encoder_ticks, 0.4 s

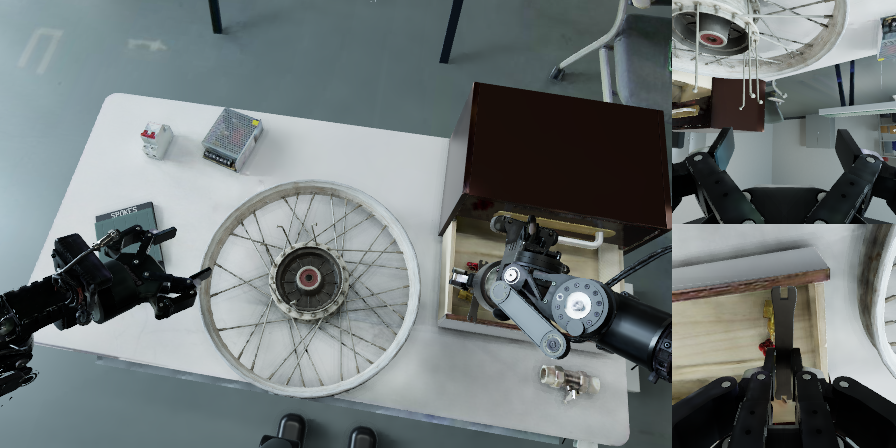R joints 97 -25 -37 86 -12 10 -38, 394 -214 149, 23 -2 -97, 13 99 1, 13. L joints -48 82 4 -118 103 14 -2, 344 257 245, 68 -51 -53, 59 81 -1, 87. Camera 155 -5 950, 36 7 -93, 18 -98 0
3148,1763,1628,3021,1908,2163,1617,13,1503,2983,2092,711,3225,2211,2024,87

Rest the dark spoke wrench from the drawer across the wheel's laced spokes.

3194,1890,1588,3011,2006,2115,1632,0,1503,2983,2092,711,3225,2211,2024,87
